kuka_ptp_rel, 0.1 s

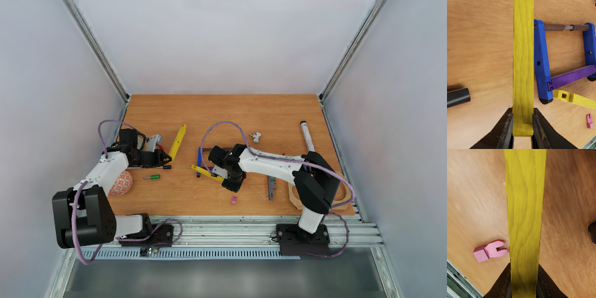R joints 56 104 73 -59 0 -8, 183 -39 66, -1 -1 -100, 90 -44 -1, 14. L joints 7 77 44 -38 38 3, 281 237 112, 34 -57 -75, -16 -82 55, 14. Camera -107 4 858, 51 0 -86, 0 -100 0

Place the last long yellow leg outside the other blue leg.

R: PTP_REL {A1 -1.22, A2 -0.52, A3 0.11, A4 -0.78, A5 -0.01, A6 2.96}
R: GRIP(0.0)
L: PTP_REL {A1 -6.32, A2 -2.58, A3 -2.14, A4 1.29, A5 -7.31, A6 -4.96}
L: GRIP(0.0)
